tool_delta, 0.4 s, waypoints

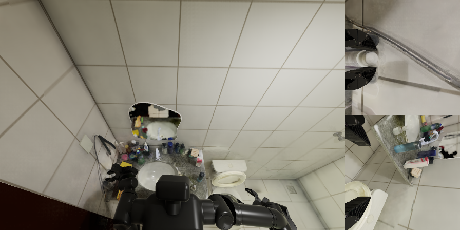R 541 1186 267, -55 44 71, 79 0 61, 105. L -512 1150 378, -88 47 -1, -1 1 100, 37. Camera 1309, 1 73 68, 100 -1 0

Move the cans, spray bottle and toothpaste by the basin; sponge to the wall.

R500500500500500500500 L521498473483500509463
